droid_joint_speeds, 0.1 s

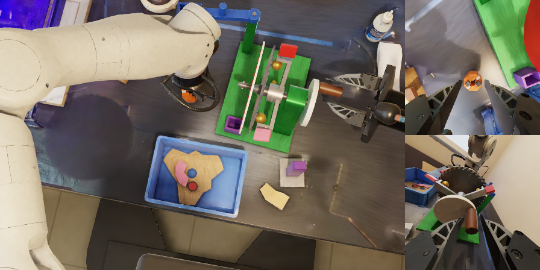R joints -33 -24 6 -76 40 -43 43, 455 -185 159, 27 91 -32, 86 -8 49, 39. L joints -5 -68 37 -80 -138 50 29, 447 89 51, 1 0 -100, -52 -85 0, 51. Camera 107 1 1068, 23 4 -97, 18 -98 0

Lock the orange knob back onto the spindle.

[0.00, 0.00, 0.00, 0.00, 0.00, 0.00, 0.00, 0.51, -0.13, -0.20, 0.39, 0.09, -0.05, -0.20, -0.37, 0.36]
